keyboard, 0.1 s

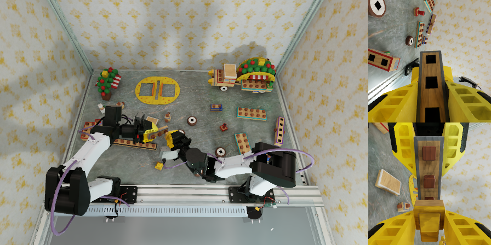R -53 773 371, -61 9 78, 22 -93 28, 31. L -117 761 382, 96 25 8, 22 -93 30, 31. Camera 954, 1 87 49, 100 -1 0

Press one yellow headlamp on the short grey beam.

R> s1 x31 L> x31
